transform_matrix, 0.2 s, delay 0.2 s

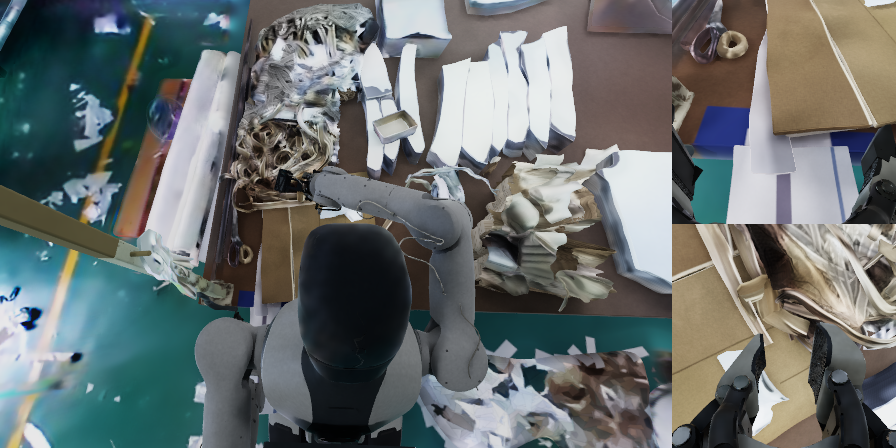R 509 127 160, 42 37 -83, 90 -23 36, 34. L 99 264 71, 99 0 -17, 0 -100 1, 121. Camera 22 9 1166, 33 2 -94, 3 -100 -1
right matrix: 0.061 0.905 0.422 0.509 0.900 -0.233 0.369 0.127 0.433 0.357 -0.828 0.160; gripper: 0.034
left matrix: 0.169 0.003 0.986 0.099 0.006 -1.000 0.002 0.264 0.986 0.006 -0.169 0.071; gripper: 0.121

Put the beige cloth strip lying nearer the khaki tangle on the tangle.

right matrix: -0.119 0.924 0.364 0.480 0.969 0.028 0.246 0.123 0.217 0.382 -0.898 0.126; gripper: 0.029
left matrix: 0.169 0.004 0.986 0.099 0.007 -1.000 0.003 0.264 0.986 0.006 -0.169 0.071
